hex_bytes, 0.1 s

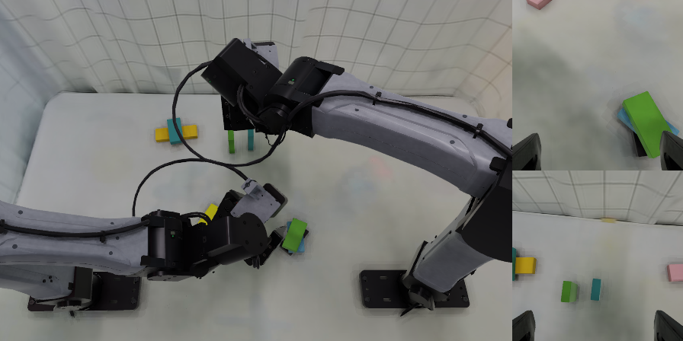R 9 536 389, -10 77 63, 99 2 14, 77. L 28 633 210, 56 63 54, 71 -2 -71, 75. Camera 738, 2 90 43, 100 -2 0

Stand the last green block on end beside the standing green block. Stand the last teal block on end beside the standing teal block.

7DF7BE82F7F88017E939F7F68437F88238037D03AF
